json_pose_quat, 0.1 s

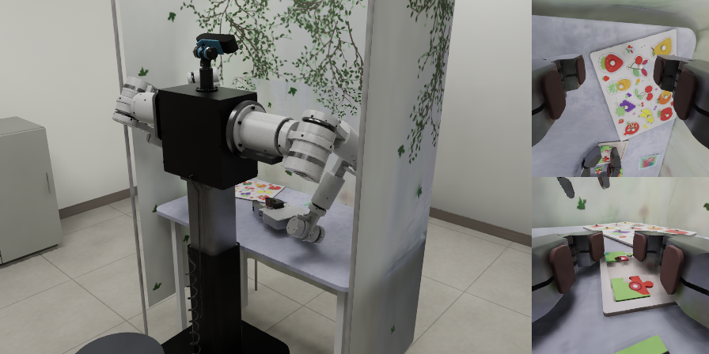R 430 140 26, 39 92 -9, 92 -39 -3, 44. L 442 434 117, 26 0 -97, 96 -3 26, 102. Camera -1083 -1141 869, 72 60 -34, 64 -77 0
{"right": {"position": [0.430, 0.140, 0.026], "rotation": [0.381, -0.623, -0.399, -0.555], "gripper": 0.044}, "left": {"position": [0.442, 0.434, 0.117], "rotation": [0.094, 0.710, 0.692, 0.093], "gripper": 0.102}}

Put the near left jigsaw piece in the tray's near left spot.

{"right": {"position": [0.430, 0.139, 0.026], "rotation": [0.380, -0.623, -0.399, -0.555]}}
